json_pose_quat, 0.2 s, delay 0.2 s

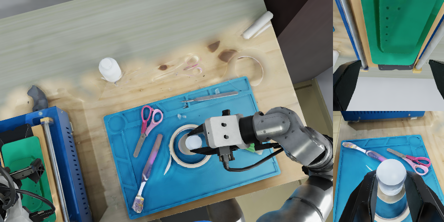R 206 -61 131, 10 83 -55, 99 -12 0, 27. L 247 270 160, 41 2 -91, -5 100 0, 79. Camera 165 8 760, 18 -5 -98, -29 -96 0
{"right": {"position": [0.206, -0.061, 0.131], "rotation": [0.312, -0.661, -0.583, -0.354], "gripper": 0.027}, "left": {"position": [0.247, 0.270, 0.160], "rotation": [0.209, -0.027, 0.978, 0.003], "gripper": 0.079}}

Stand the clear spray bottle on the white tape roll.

{"right": {"position": [0.208, -0.063, 0.116], "rotation": [0.315, -0.668, -0.575, -0.352], "gripper": 0.000}, "left": {"rotation": [0.209, -0.027, 0.977, 0.003], "gripper": 0.080}}
